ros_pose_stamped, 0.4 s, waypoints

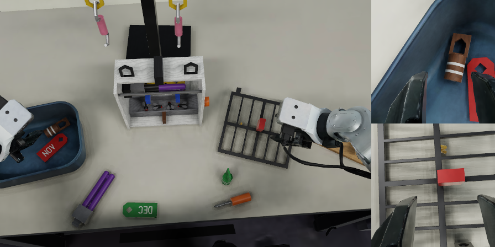R 328 -202 82, 37 50 -78, 92 -34 21, 43. L 357 299 85, 61 -31 -73, -68 -67 -29, 30. Camera 64 3 709, 41 -2 -91, -6 -100 0
right_pose: {position: {x: 0.3282, y: -0.2015, z: 0.0820}, orientation: {x: -0.757, y: -0.564, z: -0.316, w: 0.098}}
right_gripper: {position: 0.0434}
left_pose: {position: {x: 0.3566, y: 0.2986, z: 0.0851}, orientation: {x: 0.836, y: -0.407, z: 0.368, w: 0.004}}
left_gripper: {position: 0.0302}

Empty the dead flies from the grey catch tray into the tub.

right_pose: {position: {x: 0.3187, y: -0.2025, z: 0.1157}, orientation: {x: -0.784, y: -0.482, z: -0.380, w: 0.098}}
right_gripper: {position: 0.0435}
left_pose: {position: {x: 0.3261, y: 0.2531, z: 0.1234}, orientation: {x: 0.847, y: -0.346, z: 0.405, w: -0.003}}
left_gripper: {position: 0.0297}
